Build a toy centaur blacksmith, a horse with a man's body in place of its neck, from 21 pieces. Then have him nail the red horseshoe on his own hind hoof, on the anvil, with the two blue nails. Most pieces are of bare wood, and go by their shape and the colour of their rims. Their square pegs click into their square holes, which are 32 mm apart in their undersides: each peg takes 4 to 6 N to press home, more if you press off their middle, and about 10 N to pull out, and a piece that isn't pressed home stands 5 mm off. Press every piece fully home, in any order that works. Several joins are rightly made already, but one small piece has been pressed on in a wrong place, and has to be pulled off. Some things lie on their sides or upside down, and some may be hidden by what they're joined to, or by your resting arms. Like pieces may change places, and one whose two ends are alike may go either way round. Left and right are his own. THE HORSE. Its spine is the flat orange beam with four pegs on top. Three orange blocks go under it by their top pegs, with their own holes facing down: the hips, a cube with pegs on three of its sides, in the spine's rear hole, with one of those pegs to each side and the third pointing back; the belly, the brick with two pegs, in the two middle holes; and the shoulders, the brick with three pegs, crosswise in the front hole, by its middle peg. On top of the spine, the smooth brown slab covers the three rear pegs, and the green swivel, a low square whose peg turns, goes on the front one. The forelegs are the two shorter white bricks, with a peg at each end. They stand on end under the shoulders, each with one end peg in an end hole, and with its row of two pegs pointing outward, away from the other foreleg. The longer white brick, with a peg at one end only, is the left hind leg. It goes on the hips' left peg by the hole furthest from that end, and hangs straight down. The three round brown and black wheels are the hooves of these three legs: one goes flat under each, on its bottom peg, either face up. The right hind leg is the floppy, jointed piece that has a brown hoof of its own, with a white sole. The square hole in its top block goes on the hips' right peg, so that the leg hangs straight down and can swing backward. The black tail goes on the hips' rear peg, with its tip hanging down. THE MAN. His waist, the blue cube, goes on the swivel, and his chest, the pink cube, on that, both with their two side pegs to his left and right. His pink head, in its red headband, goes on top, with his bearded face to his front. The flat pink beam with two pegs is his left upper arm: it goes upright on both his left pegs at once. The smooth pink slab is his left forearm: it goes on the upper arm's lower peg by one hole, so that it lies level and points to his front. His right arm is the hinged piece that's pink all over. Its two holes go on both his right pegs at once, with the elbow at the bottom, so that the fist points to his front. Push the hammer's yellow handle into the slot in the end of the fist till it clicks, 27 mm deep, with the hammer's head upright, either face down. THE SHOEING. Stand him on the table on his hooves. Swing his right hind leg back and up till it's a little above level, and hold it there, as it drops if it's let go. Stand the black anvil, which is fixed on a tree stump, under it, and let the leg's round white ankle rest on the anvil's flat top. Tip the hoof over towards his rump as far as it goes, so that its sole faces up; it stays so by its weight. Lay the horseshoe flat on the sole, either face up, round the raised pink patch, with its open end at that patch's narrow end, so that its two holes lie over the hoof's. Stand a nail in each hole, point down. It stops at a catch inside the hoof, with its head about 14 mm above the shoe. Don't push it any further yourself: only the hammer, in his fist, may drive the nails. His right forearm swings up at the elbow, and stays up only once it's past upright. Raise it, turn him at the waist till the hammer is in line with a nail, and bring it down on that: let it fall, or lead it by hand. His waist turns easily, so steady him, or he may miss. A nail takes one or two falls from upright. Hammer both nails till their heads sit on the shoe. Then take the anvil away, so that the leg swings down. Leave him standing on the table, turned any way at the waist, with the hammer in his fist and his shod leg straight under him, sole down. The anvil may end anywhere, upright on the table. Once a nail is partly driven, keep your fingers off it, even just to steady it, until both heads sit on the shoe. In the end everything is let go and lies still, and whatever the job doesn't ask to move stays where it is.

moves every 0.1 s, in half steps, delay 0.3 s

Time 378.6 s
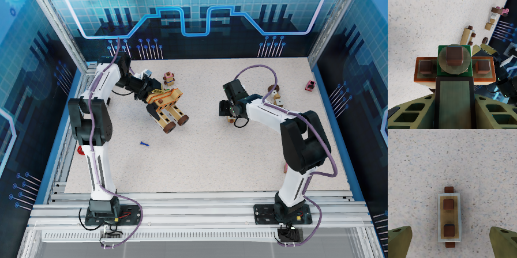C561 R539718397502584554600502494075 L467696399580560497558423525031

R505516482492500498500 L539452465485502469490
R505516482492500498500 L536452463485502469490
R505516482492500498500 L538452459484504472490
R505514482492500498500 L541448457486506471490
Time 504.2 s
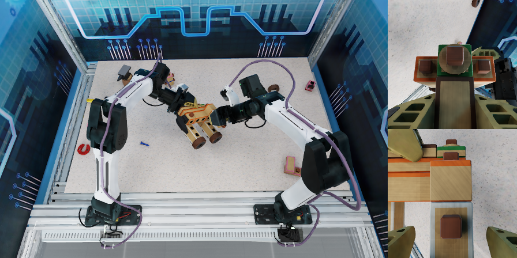C561 R516697373432571518569555547073 L499695380585545475551418524031

R550430496509498506500 L512494478492506498490
R570424486505500504500 L510494479492506498490
R568434476499500503500 L510494479492504498490
R569470477491506497500 L510494479492506498490
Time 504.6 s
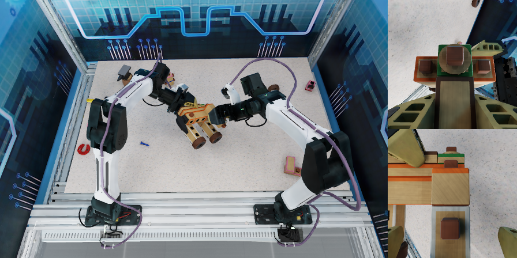C561 R518695375431570520569554548092 L499695380585545475551418524031

R572500482481514493500 L512496478492506498490
R557510485481514493500 L510494479492506498490
R561518492482518490500 L510494479492506498490
R569524501481524486500 L510496479492506498490
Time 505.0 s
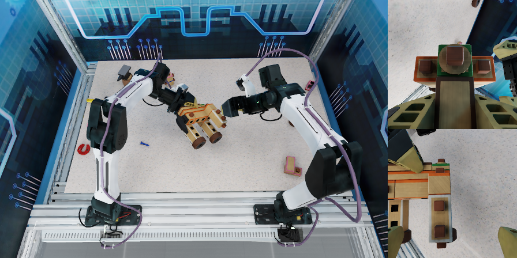C561 R529687376434570525573553543092 L499695380585545475551418524031

R559522503484522489500 L512494478492506498490
R565528506480526487500 L503494486487500499490
R569536508477530486500 L494494494485494498490
R560534504478526488500 L496494493486494500490
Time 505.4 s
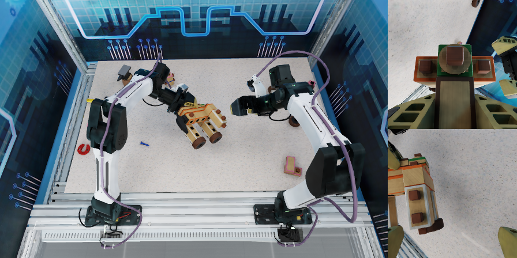C561 R539689376440575527579552531092 L499695380585545475551418524031

R565538506475528487500 L486492500481490500490
R571538507474532486500 L481490507481486500490
R560532504478528488500 L486492504483488499490
R567536505475530487500 L480494510481484500490
